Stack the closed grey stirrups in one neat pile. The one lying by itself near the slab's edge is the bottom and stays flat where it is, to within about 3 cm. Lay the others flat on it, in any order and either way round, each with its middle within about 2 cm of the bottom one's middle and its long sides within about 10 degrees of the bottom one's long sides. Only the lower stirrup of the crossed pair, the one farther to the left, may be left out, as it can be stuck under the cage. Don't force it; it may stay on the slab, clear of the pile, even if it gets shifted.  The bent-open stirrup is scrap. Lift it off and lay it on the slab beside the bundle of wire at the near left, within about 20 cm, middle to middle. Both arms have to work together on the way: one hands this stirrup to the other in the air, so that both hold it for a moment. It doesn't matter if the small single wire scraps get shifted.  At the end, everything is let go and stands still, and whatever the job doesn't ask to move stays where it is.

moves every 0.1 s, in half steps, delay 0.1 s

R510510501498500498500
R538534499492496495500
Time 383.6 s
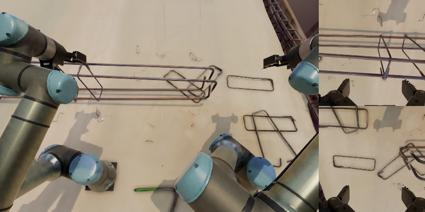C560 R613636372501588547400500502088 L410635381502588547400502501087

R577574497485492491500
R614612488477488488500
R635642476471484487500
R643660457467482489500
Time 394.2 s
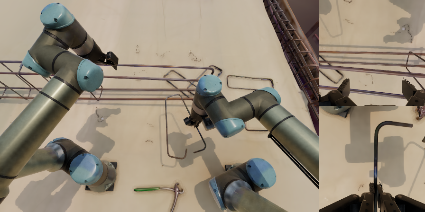C560 R538691333501600501406501465007 L453651380515598515401515504087

L755602385433502510500
L725592366438500518500
L683578364448500523500
L633560382462500523500
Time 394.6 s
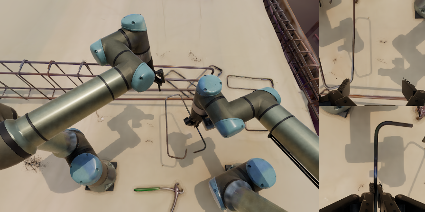C560 R538691333501600501406501465007 L494669358507597475400507499087

L582538417476500516500
L536516461491498507500
L511502489
hold
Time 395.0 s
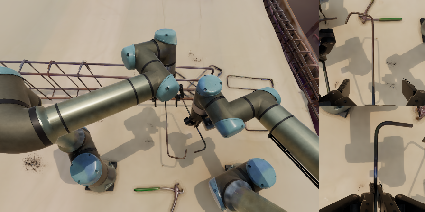C560 R538691333501600501406501465007 L504673348500594466400500498087

hold
hold
L505524490
L507576470
L504624452
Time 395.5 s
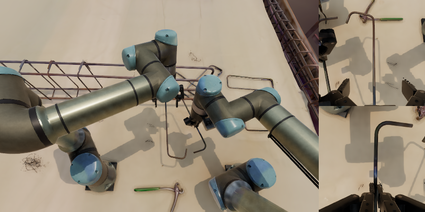C560 R538691333501600501406501465007 L505678347500594466400500498087

L498614452
L497562472
L499518490
hold
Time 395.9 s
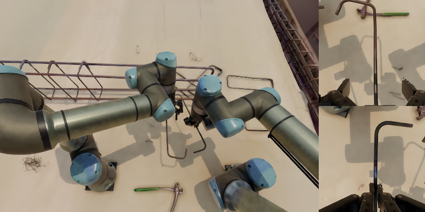C560 R538691333501600501406501465007 L505692341500594466400500498087

hold
hold
L500500498498498500460
L500500500498498500460
L500500500500498500460
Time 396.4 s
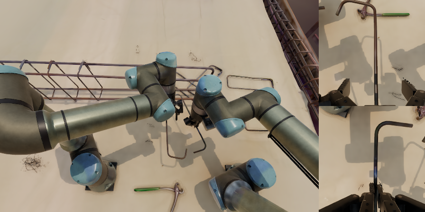C560 R538691333501600501406501465007 L505692340501594466400500498071

L498500502500500500460
L498500502500500500460
L498500500500500500460
L500500502500500500463
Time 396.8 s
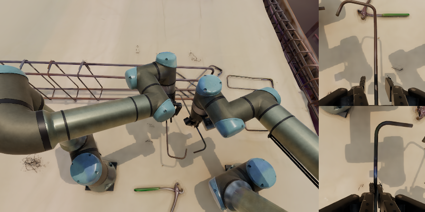C560 R538691333501600501406501465007 L505692340500594466400500498021

L500500502500500500478
L500500500500500500493
L500498500500498500493
L500498500500498500493
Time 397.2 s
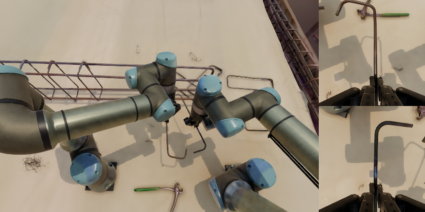C560 R538691333501600501406501465007 L505692340500594466400500498007

L500500500
hold
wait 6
R500500500500502500519
R500500500500502500519
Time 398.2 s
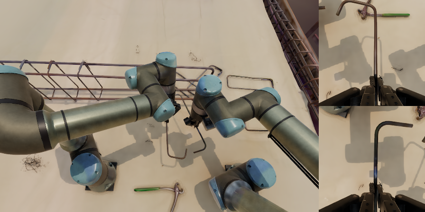C560 R538691333501600501406501465007 L505692340500594466400500497007

R500500500500500500519
R500500500500500498509
hold
hold
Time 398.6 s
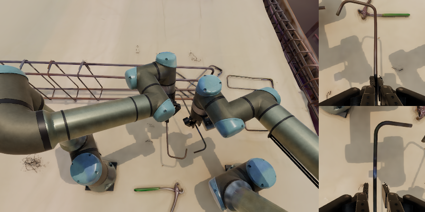C560 R538691333501600501406502465026 L505692340501594466400500497007

hold
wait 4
R500484500
R500470500
R500434502500500500540
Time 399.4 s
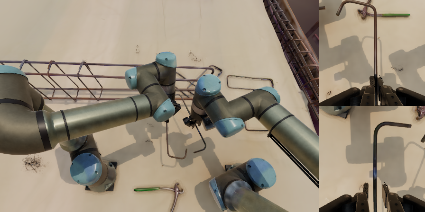C560 R538688333502600501406502466026 L505692340501594466400500497007

R500414502500500500540
R500396502500500500540
R500398500500500500540
R500434500500500500537
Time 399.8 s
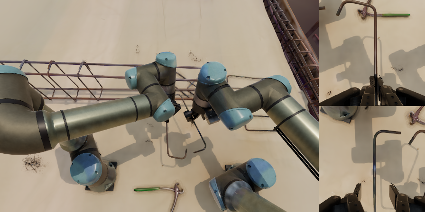C560 R538672333502600500406502466063 L505692340501594466400500497007

R500472500500500502525
R500502500500500500512
hold
hold
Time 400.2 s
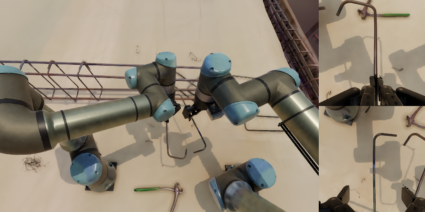C560 R538668333501600501406502466088 L505692340501594466400500497007

hold
hold
L481490508
L432464524502492500493
L360430535502484500493
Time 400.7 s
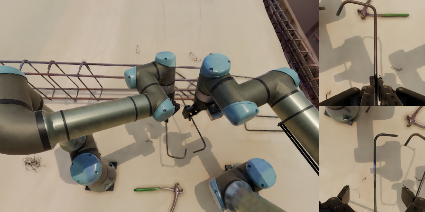C560 R538668334501600501406502466088 L501690342501594466400500496007

L296406532504474502493
L260402508504472502493
L251412477506470505493
L274430449504472502493
